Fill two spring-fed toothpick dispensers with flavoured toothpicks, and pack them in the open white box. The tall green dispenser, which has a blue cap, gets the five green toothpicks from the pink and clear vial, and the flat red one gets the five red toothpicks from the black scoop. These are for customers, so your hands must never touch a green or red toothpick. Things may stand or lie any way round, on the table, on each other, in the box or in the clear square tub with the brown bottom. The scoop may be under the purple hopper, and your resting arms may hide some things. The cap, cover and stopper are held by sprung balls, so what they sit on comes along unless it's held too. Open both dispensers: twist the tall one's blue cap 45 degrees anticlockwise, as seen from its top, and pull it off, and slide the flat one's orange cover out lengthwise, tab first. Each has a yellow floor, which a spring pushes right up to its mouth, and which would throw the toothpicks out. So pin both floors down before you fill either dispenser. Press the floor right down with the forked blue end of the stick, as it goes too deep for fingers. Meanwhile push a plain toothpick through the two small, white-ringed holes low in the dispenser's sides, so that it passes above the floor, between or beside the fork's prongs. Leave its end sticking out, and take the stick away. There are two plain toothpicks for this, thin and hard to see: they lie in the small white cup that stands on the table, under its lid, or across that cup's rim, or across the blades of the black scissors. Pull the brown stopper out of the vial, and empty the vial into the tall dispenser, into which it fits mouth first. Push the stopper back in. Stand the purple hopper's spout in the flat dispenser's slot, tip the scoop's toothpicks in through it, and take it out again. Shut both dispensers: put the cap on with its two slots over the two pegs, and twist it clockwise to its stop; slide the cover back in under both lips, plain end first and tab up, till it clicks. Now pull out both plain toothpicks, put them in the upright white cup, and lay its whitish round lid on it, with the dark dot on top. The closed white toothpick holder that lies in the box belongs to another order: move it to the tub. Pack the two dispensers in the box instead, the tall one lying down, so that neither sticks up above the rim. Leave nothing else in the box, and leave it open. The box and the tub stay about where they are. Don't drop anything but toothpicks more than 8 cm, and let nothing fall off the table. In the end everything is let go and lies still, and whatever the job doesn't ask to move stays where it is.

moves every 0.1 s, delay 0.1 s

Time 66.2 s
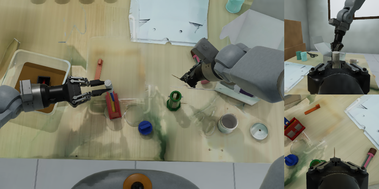C571 R528786359461590519557508582001e579644296 L477758343597513521520502402020e365702259

R474507502503489505499e504519506 L499502499
R467507502504485507499
R462510498504482508499
R464511497504482508499
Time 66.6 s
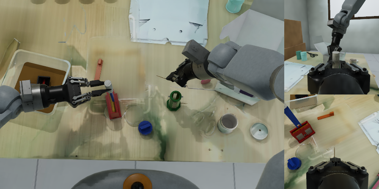C571 R514789359449585513535507593001e578653300 L477758342597513520520502402020e365702259

R467512492504482507499e500528509
R469513490504482507499e501529507
R469513487503482508499
R472516486503481507499
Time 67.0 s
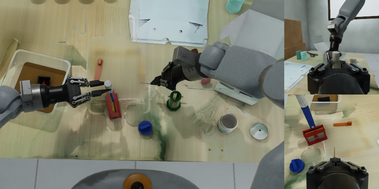C571 R503794354439579502508504600001e576663303 L477759342597513520520502402020e365702259

R477519484502483506499
R483520486502486504499e497530505
R488519487502488503499e501528502 Le500505497
R490510493501494503499 Le500505497
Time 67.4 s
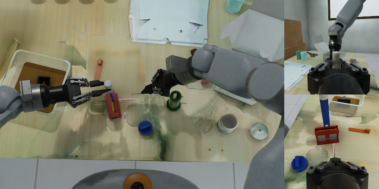C571 R497801349436576492489501599001e573672306 L477759342597514520520502402020e365703259

R491507495500497502499
R490505495500496502499
R489506493500496502499
R491506495500497501499
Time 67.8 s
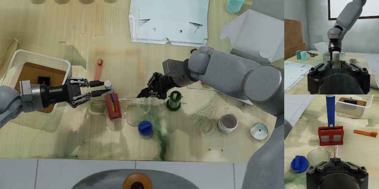C571 R495804347435575489485501599001e573677306 L477759342597513520520502402020e365703258

R492504496501497501499e505511499
R493503497e507511498
R493502497500499502499
R494503496
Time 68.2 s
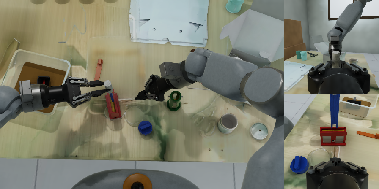C571 R493805346435575488482500598001e573679306 L477759342597513520520502402020e365703258

R494503496500498501499
R494501497
R496500499
R498499500e504505498
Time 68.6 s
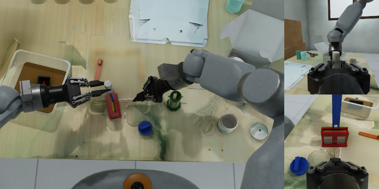C571 R492806345435575487481500598001e573680306 L477759342597513520520502402020e365703258

R498499499e505505498
R498499499
R498500499
R498500498
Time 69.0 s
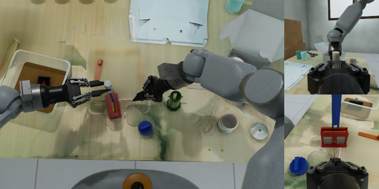C571 R492806345435575487481500598001e574681306 L477759342597513520520502402020e365703258

R498500498
R498500499
R498500499
R498500499
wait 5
R498500499 L500511500499500501490
R496500499 L501522500
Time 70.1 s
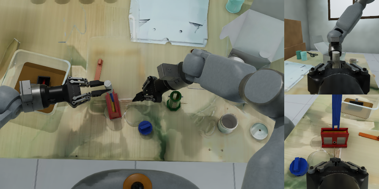C571 R491806345434574487480500598001e574681306 L477760343597513520520502402020e365704259

R496500499 L500520499499499501490
R496500499 L499519499
R497500499 L496525498498500502490
R497500499e505506498 L495530497497500503490
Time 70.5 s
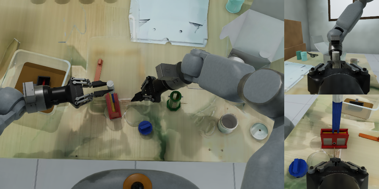C571 R490806345435574487480500598001e574682306 L479761343597510520520503402020e367706260

R497500499e506507498 L493533496497499504490e503512497
R497499499 L490536495496499505490e502512495
R498499499 L489537495496499506490
R499500499 L488539494495499506490
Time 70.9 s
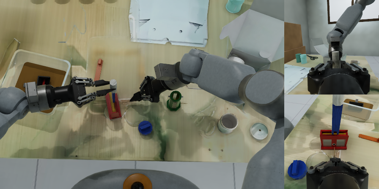C571 R489805345434574487480499598001e575683306 L480761344598508520520504402020e368709261

R498500499499499500499 L488541493495499507490
R498500499 L488543493495499507490
R497500501e504505498 L487545492495499507490
R498500501e505505498 L487547492494499507490
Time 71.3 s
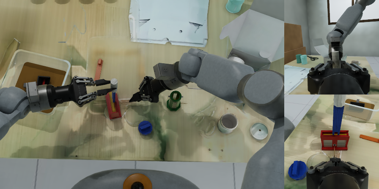C571 R488806345435575486479500598001e574684306 L481762345598507521521505402020e368710261

R498499501 L486547492494499507490
L486547491494500508490
L486547491494500508490
L486547491494499508490e502509496
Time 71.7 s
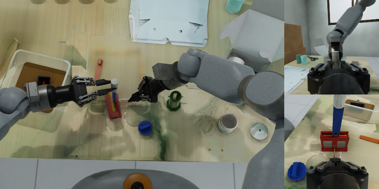C571 R488805345435574486479500598001e575685305 L481762345598507521520505402020e369711261

L486547492494499508490e502509496
L486546491494499507490
L487546490494500507490
L487546490494500508490
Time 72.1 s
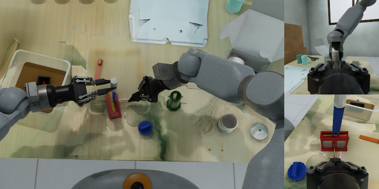C571 R488805345435574486479500598001e575685305 L481762345598506521521505402020e369712260

L487546490494500508490
L487546490494500508490
L486546490494500508490
L486546490494499508490
L486546490494499508490
L486545490494500508490
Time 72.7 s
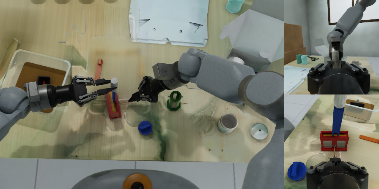C571 R488805345435574486479500598001e575685305 L481762345597507521521505402021e369712260

L487545488494500508490
L487545489494500508490
L487545489494500508490
L487544489494500507490
L487544489494500507490
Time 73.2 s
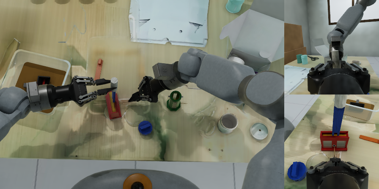C571 R488805345435574486479500598001e575685305 L481762345598506521521505402021e369712260

L486544489494500508490
L486544489494499508490
L486543489494499508490
L487543489494500508490
L487543488494500508490
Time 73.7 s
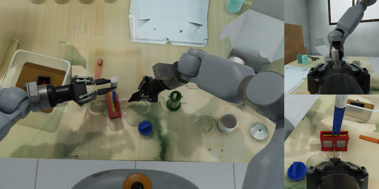C571 R488805345435574486479500598001e575685305 L481762345597506521521505402021e369712260

L487543488494500508490
L487543488494500508490
L487543488494500508490
L487543488494500508490
L487542488494500508490
L487542488494500508490
L487542488494500508490
L500500500500500500490
hold
L499499499
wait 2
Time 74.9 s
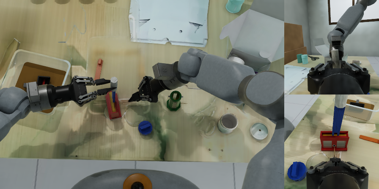C571 R488805345435574486479500598001e575685305 L480763345597507521521505402021e369712260

hold
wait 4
L500497500
L500493500
L498493497500499498490
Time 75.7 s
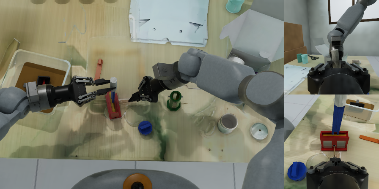C571 R488805345435574486479500598001e575685305 L480761345597507522521505402021e368711260

L497495496501499497490
L497498495
L498498495500499497490
L497497495500499497490e499507490
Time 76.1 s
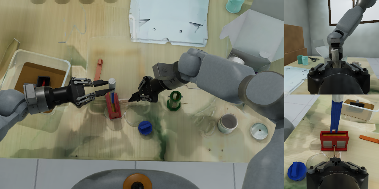C571 R488805345435574486479500598001e575685305 L479760344597504523522505403021e368711258

L497500494500499497490e499508489
L497498496500498497490
L498499497
hold
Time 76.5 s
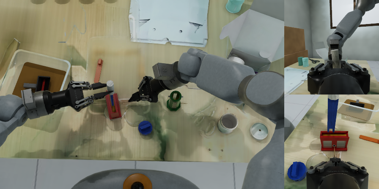C571 R488805345435574486479500598001e575685305 L478760341597502524524504403021e367713255

hold
hold
hold
hold
hold
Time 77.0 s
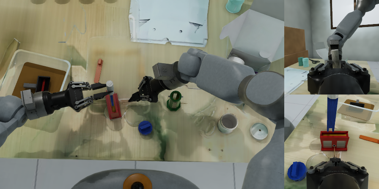C571 R488805345435574486479500598001e575685305 L478760341597501524524505403020e367713256

hold
L501501502504502501490
L502502504507504503490
L502503505505502502490
L500503504
L500506501e503510496
